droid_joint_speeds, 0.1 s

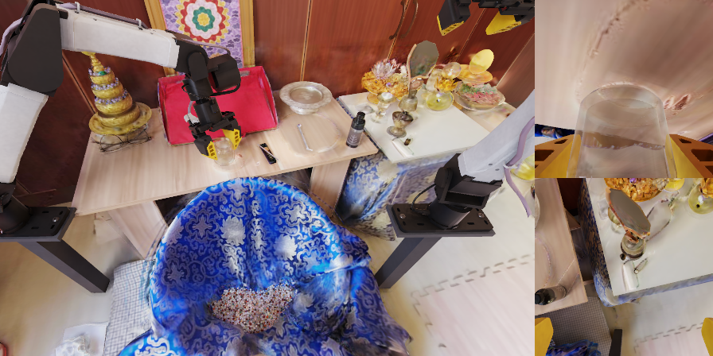R joints -12 78 98 -83 -6 -12, 281 -507 306, 47 1 -88, 2 -100 0, 94. L joints -58 134 110 -62 24 -100, 193 33 41, -30 -27 -91, 66 -75 0, 53. Camera -315 -68 500, 67 -2 -75, -2 -100 1

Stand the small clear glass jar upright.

[0.00, 0.00, 0.00, 0.00, 0.00, 0.00, 0.00, 0.00, 0.07, 0.01, 0.00, -0.03, 0.03, 0.48]
